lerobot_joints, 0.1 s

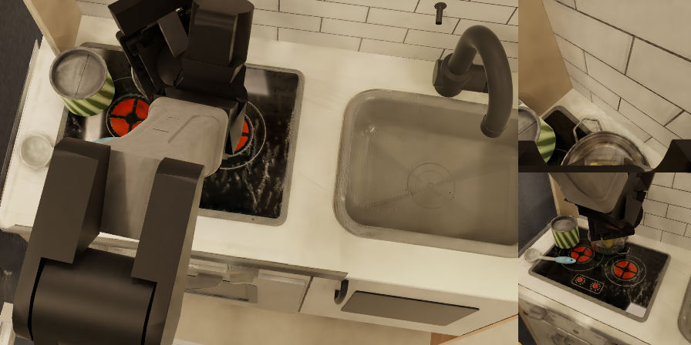R joints -4 119 62 12 -34 -29, 472 46 32, 63 52 -58, 64 -77 0, 44. Camera 98 -115 876, 29 4 -96, 14 -99 0
{"j1.pos": -4.0, "j2.pos": 118.8, "j3.pos": 62.3, "j4.pos": 12.3, "j5.pos": -34.5, "j6.pos": -29.0, "grip.pos": 60}

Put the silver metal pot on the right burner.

{"j1.pos": -4.8, "j2.pos": 113.5, "j3.pos": 62.1, "j4.pos": 5.2, "j5.pos": -34.8, "j6.pos": -30.9, "grip.pos": 60}
